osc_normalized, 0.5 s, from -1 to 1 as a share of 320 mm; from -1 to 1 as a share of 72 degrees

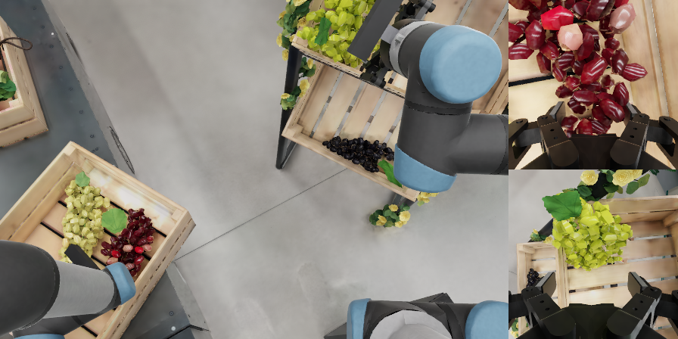R 481 -378 1026, 64 -36 -68, 30 -69 65, 84. L 455 316 529, -13 -27 -95, -92 -33 22, 65. Camera 168 49 1566, 35 -19 -92, -49 -87 0

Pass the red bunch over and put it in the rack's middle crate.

[0.060, 0.340, -0.180, 0.244, 0.027, 0.048, -1.00, 0.072, -0.116, 0.382, -0.001, 0.013, -0.127, 0.38]
